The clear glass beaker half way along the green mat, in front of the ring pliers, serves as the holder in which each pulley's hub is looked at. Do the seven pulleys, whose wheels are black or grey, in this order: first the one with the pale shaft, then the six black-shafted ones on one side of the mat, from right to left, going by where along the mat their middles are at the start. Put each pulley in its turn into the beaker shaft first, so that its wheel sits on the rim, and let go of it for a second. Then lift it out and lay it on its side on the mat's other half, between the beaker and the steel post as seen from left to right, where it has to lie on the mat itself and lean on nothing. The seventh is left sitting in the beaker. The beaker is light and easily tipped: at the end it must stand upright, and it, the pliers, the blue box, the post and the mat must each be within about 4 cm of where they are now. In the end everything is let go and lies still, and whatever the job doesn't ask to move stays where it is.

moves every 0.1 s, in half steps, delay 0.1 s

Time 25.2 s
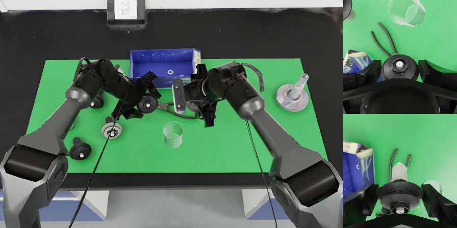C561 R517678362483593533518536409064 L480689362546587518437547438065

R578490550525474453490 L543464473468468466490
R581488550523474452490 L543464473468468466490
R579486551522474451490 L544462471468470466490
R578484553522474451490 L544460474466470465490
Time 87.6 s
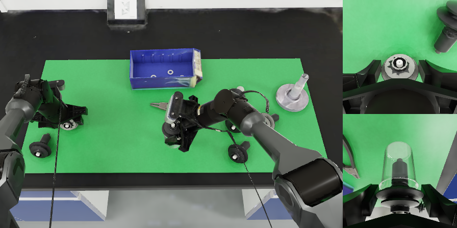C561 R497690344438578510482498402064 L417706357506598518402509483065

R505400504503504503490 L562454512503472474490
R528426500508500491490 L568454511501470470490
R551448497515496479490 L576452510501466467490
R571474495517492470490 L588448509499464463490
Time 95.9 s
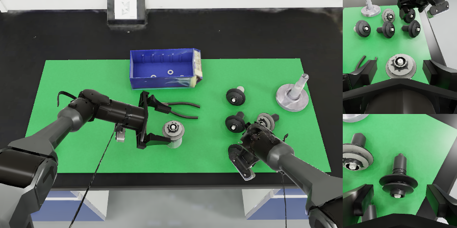C561 R566698333541588525553500415081 L493688342583555503499506400082

R445448520504480495500 L415500513542518524500
R443452523505476497500 L413510512543520527500
R441456525505476497500 L410512510543520527500
R441456525505476497500 L410514510541520528500
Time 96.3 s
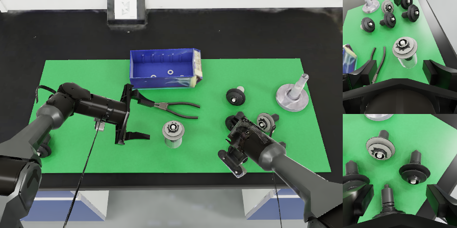C561 R554690337538586533564502423081 L478685345577564509486530406082

R440458523505476497500 L407516510540522530500
R438462522505474497500 L406518509539522531500
R437466521507474495500 L403518506538524533500
R437468521507474495500 L401518505536524535500
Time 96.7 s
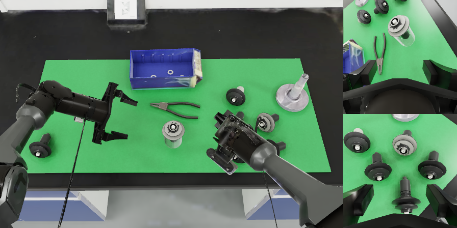C561 R543684339532585541575503434081 L464685346569571514470546417082

R438468519507474495500 L399520504535524536500
R438468519508474493500 L398520502535524536500
R459476516507482495500 L425520504524518527500
R459476516507482495500 L425520504523518529500
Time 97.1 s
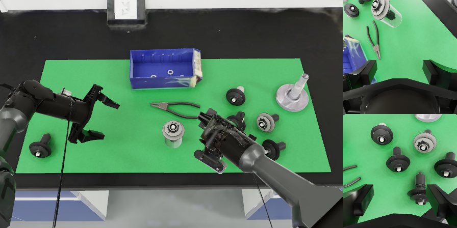C561 R533681340527584547583504445081 L449685346560578519452554431082

R452472518509480495500 L416520502523520532500
R461474517508484496500 L431518503520516526500
R456474516509482495500 L422520501520518529500
R450472514509480495500 L412522498520520532500
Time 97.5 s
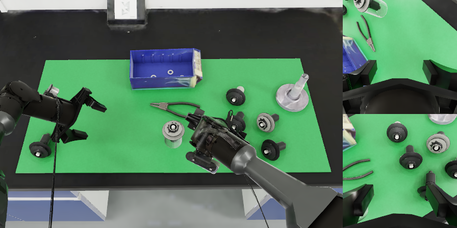C561 R526679341523583550588504453081 L440686345553582521440554441082

R460474514509482495500 L426520499517518529500
R456474513511482496500 L417520497518520532500
R449472513511478496500 L407520494518522535500
R457474514511482496500 L420520497513520531500
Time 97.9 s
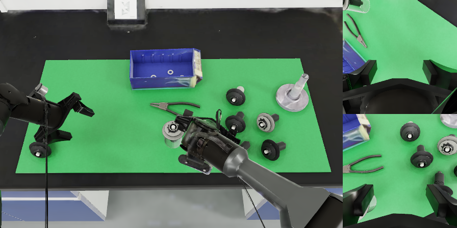C561 R518677341520582554592503462081 L430686343545586523427550454082

R452474512513480497500 L414520495514522534500
R444474512513478497500 L407520491514524537500
R452474512511482499500 L418518493512522533500
R447476511513480497500 L412520491511522534500
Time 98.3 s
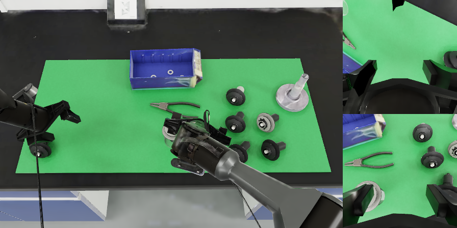C561 R511676340516581557596502471081 L419686340536590524416542467082

R441476509513478497500 L403520486510524536500
R448478510514480499500 L415520488509522533500
R450482511513482500500 L418522487506522531500
R453486511513484500500 L422522488505522529500
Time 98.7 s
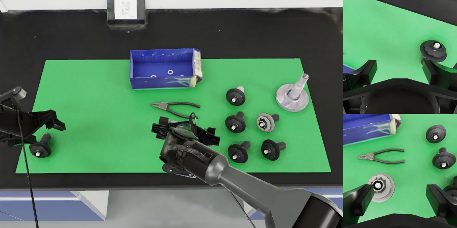C561 R504676338512579560598500480081 L409686337528593524408533478082

R453488511513484500500 L425522491505520529500
R457486512513484500500 L432522492503518528500
R467482512512488502500 L444520496502512523500
R474486513510490503500 L450522501501510518500
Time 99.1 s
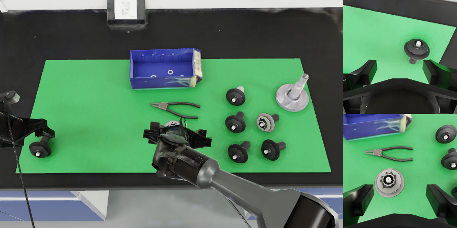C561 R499678337510578561599499485081 L403687334523595522404526487082

R479488514509492502500 L455524502499508517500
R479492514509494502500 L456524503499508517500
R480496512510494500500 L456526503499508517500
R480494512509494502500 L456528503499508514500
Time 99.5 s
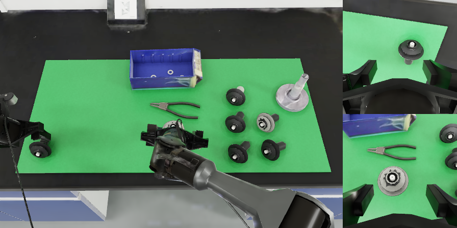C561 R497680337510578561599498487081 L400687333521595521403523490082

R483494512510494503500 L456530503499508514500
R486494511509496502500 L459530503499508514500
R488490511509496502500 L463528504497506513500
R491486511507496503500 L468528505498504512500
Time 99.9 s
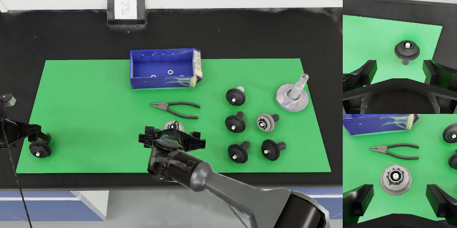C561 R496682337509578562599497489081 L398688332520596521403521493082

R491484511507496503500 L468526508498502512500
R493484512507498503500 L470526509498502512500
R493482512507498503500 L470526509498502512500
R494484511507498503500 L474520507500502510500
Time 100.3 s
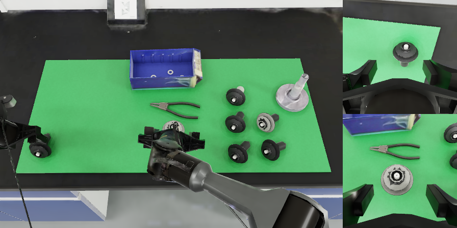C561 R495682337509578563599497489081 L397689332519596519402520494082

R494486508506498502500 L481510508502502507500
R496490505 L491504505
R499492502 L496500505
R499492502
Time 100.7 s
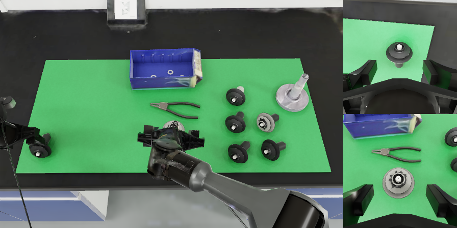C561 R495681338508576564599498490081 L395691333516597519402517495082

R497494500
R499494502
R500496500
hold
hold
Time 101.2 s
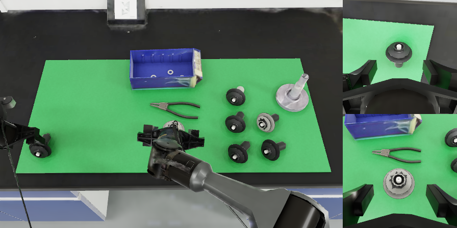C561 R495680338508576565600499490081 L395691333516597519402517495082

hold
hold
R501512508 L507514501497500497500
R503524515 L510528503493502497500
R504544527 L515550504488504493500
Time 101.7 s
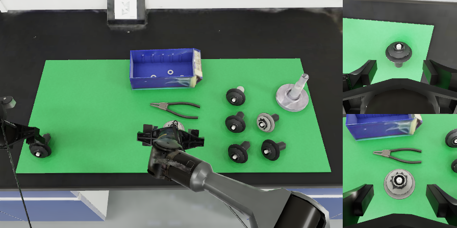C561 R494680339507576565600499491081 L395692333516597518402517495082

R510564536 L519566505485504490500
R514570534 L519568505489504494500
R513564531 L519564505495502496500
R512548523 L517548504
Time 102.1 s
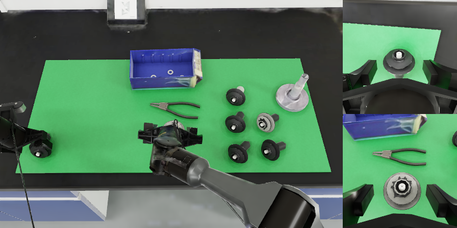C561 R494688344506575566600500491081 L397704334519598511402520496082

R513538516 L516536500
R511526509 L513518497
R512520504 L509508495
R513516503 L511502493
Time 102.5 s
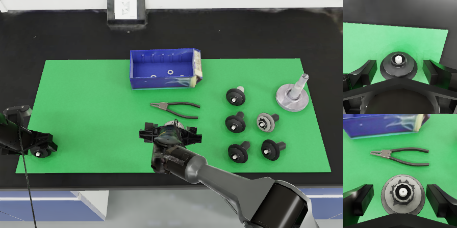C561 R494691346506575566600500492081 L397708335519597511402520496082

R514514501 L511502493
R514514501 L511502493
R514514501497504497500 L511502493
R512512502 L508502493
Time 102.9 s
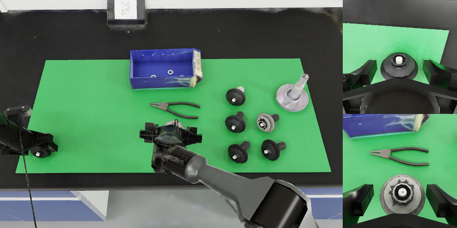C561 R494691346506575566600500491081 L398708334520597511402520496082

R508508499 L505500497
R504504498
R501502498500502500460 L500498500500500500460
R501500498500502500460 L500498500500500500460
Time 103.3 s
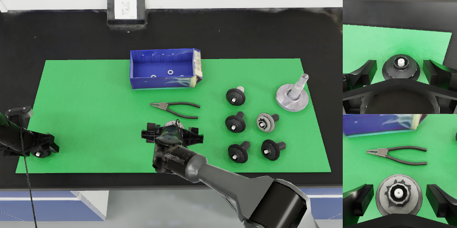C561 R495692346507576565600499490067 L399709334520597511402521496067

R500500500500500500460 L500498500500500500460
R498500499500500500460 L499498502500500500460
R498500499500500500460 L499498502500500500460
R500500500500500500460 L499498502500500500460
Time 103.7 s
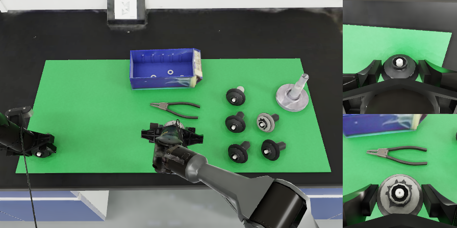C561 R495692347507576565600500490064 L399709334520597511402521496064

R500488500 L505486507501496498490
R498474499 L511474512503492497490
R500450500 L535462523502482488490
R500428500 L555452534501472483490
R500402500 L565454537501468480490
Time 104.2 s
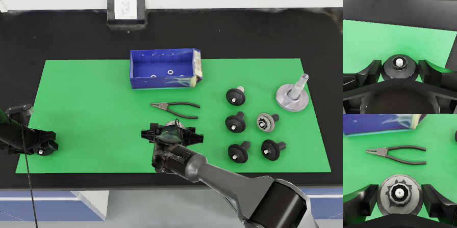C561 R495690346508577564599498490064 L403706336523596512404525489064

R502388501505500504490 L566458536499468479490
R502392501505500504490 L557466531501472480490
R518416499496510515490 L563464530498470477490
R536436500488520524490 L570462534497466475490
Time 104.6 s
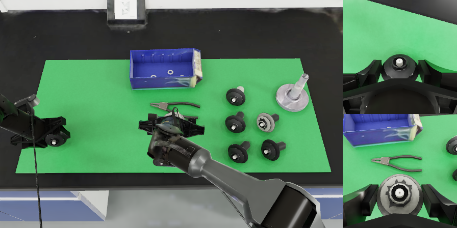C561 R495678346508577564599499489064 L411702341530594515409533475064

R533456501491518521490 L555468527498474480490
R532470498488520524490 L561468526495474478490
R532480495487522528490 L568466527493472474490
R521482496490518525490 L556472522495476478490
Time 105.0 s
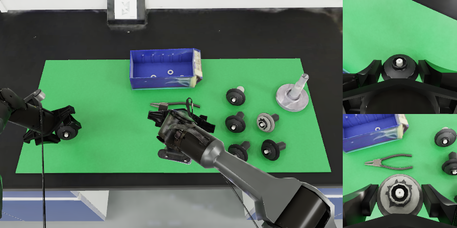C561 R503674346508583555597508475064 L422698345538591518419542459064

R523488493487522526490 L565472522493474477490
R527494489485526529490 L572470522490472474490
R520492491488520524490 L558472521492478478490
R520494491486522527490 L563468520490476474490
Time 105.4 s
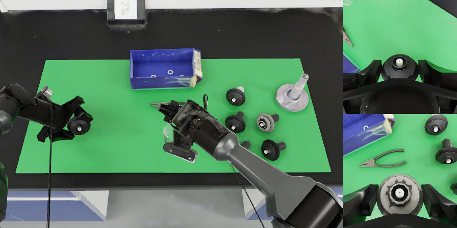C561 R509674345505588547591515461064 L432695348544587519430547446064

R520496488483526530490 L570466521488474470490
R513496490487522526490 L559470517489478476490
R513496487487524528490 L566466514487478474490
R513498484485528531490 L574462516485476470490
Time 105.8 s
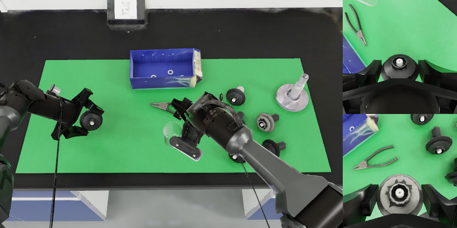C561 R514676344502592540584520449064 L440692350551584520442550436064

R504494488487522528490 L558466514487480474490
R504494488486524530490 L565464512484480472490
R504498485484528533490 L574458511482478468490
R507500482480534538490 L586452511478474464490
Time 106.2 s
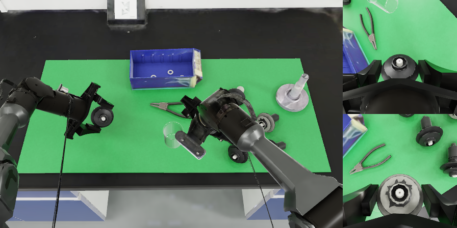C561 R518677343498594533574524437064 L449690351557580520454551427064

R505498481477536541490 L595448510475474461490
R502496481478538544490 L595446507473474460490
R499496482478538544490 L591444505472476462490
R497496482478538544490 L588442502470478460490
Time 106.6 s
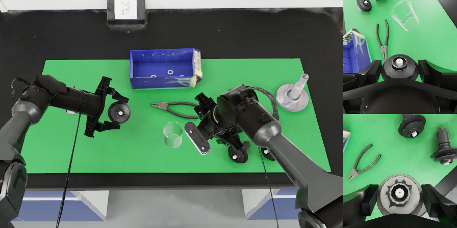C561 R524678340488597523556526421064 L462686352566573519473546415064

R494494485478538544490 L588440502469478462490
R490494487478540544490 L588438496467480461490
R488492490476540542490 L587436494466480460490
R486494491475540544490 L586434492465482461490
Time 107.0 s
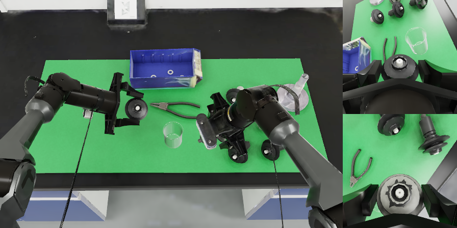C561 R528680338477596516535523409065 L475681352574565516490534406064

R485496493475538544490 L580434493466484462490
R481494492481528536490 L559442494475488470490
R477494494482524532490 L552446493477492471490
R475494496483522530490 L546448494479492472490
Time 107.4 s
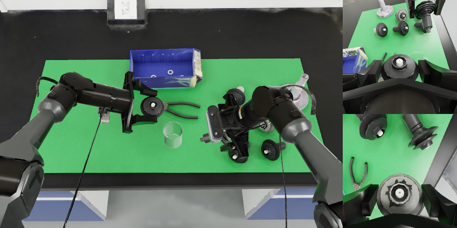C561 R531682336467594510515516402065 L487676350580558513503518402064

R475496496482522532490 L545446492480494474490
R474498497482520529490 L542446490482494475490
R473496499484516526490 L532450492486496479490
R471500497487512523490 L528452494488498480490
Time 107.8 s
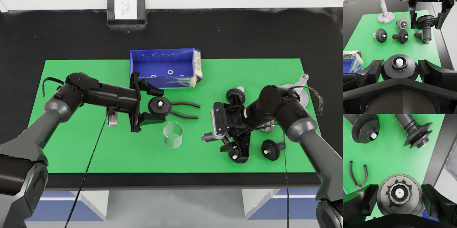C561 R532683336462592508506512401065 L492674350583554512508509401064

R471504497485510521490 L525454494491498480490
R471508497485508521490 L526452493491498480490
R471510497485508521490 L528452491489498481490
R471508495485506521490 L528454491489498481490
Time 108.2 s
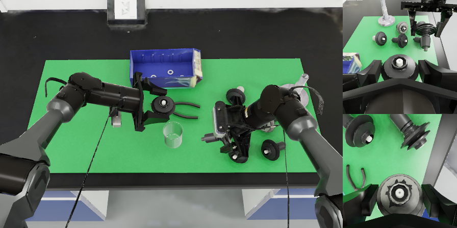C561 R532686336460592505503507400065 L494673349585552511510505401064

R471502495486506520490 L522456495491498482490
R470496496489506520490 L515456497495498483490
R470490496492506519490 L513458497497500485490
R468488498493506518490 L513458497497500485490
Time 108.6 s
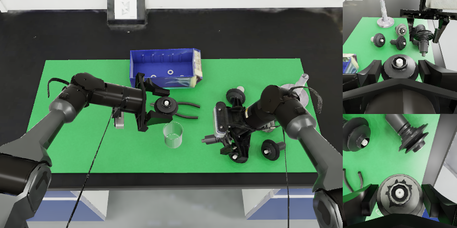C561 R533688336459591503502505400065 L495673349585551510511502401064

R468488498493504518490 L511458499497500485490
R468488498493504518490 L513458497497500485490
R471488497495504516490 L510464498497500487490
R477488500497504513490 L505476497499500492490
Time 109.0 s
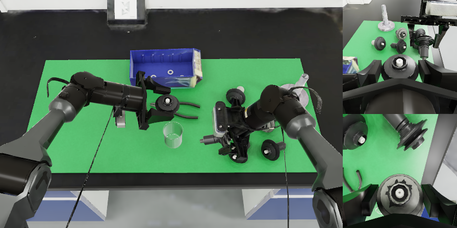C561 R531688335456590502501503400065 L497670349587547510511501401064

R484490500498504509490 L503486497
R490494500499502507490 L500490497
R494496501 L500492497
L500496497
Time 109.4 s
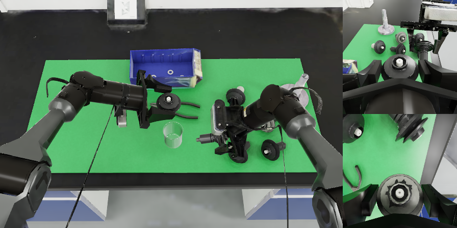C561 R529687335452588502500502400065 L497668349588546510511500401064

hold
hold
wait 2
R498516499498498499490 L507514485
R495532496 L514526470500502503490
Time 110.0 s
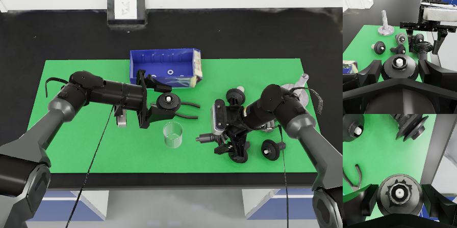C561 R529687335452588502500502400065 L497668348588546510511500401064

R494552498497498497490 L518552468
R494564501 L517572475
R496560502498498496490 L513574484
R494560501 L508582493502500501490
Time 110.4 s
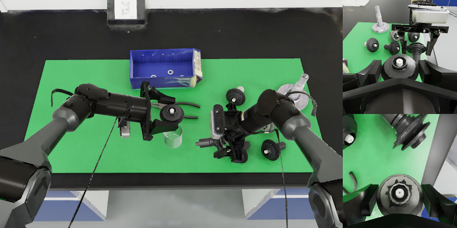C561 R529695335453588499500499400065 L500676342588546510510501401064

R494562501 L504592498
R494558501 L503590500
R496552499 L503582497
R496538499 L504560495
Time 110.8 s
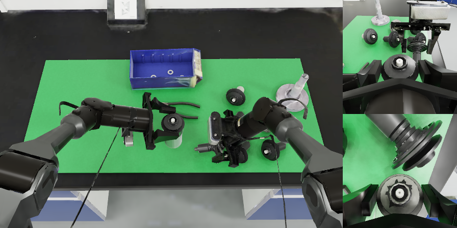C561 R529704335453588499500499400065 L500688343588546511512502401064

R495528496 L505544491497506500490
R495516496 L504528488497506500490
R497508495 L504518488497508500490
R497504495 L504514485497508500490
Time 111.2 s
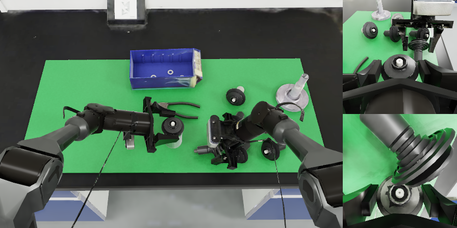C561 R529707336453588500500500400065 L500692344588546512513502401064

R495504493 L504512485497508500490
R496504492 L504510485497508500490
R498504493 L504510485497508500490
R497504495 L504508488497506500490
R500502497500500500518 L503506490497506500490
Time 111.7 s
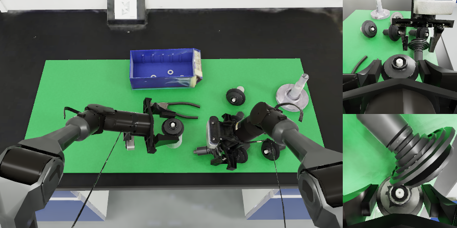C561 R528708335453588499501499400065 L500694343588546511511501401064

R501500498500500500518 L503502493
R501500498500500500515 L501500496
hold
hold
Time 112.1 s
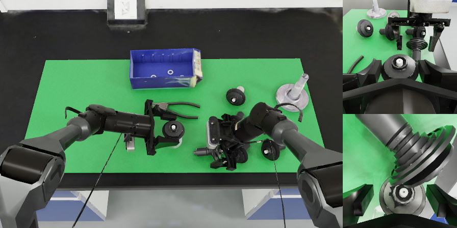C561 R528708335453588499501499400081 L500694342588547508509501400064

hold
hold
L500498500500500500519
L500498500500500500519
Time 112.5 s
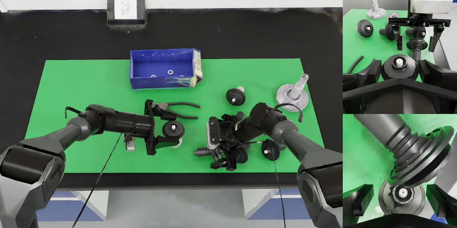C561 R528708335453588499501499400081 L500694342588547508509500400066

L500498500500500500516
hold
L499504502
hold
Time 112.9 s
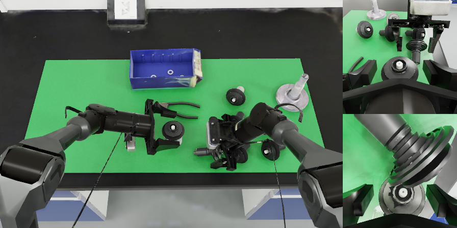C561 R528708335453588499501499400081 L500693342588546508509500400082

hold
R510486500 L486490501
R519474502 L475476503500498503500
R538444497 L463454501
R553420492498500499500 L456440498
R559418475501500498500 L457442493
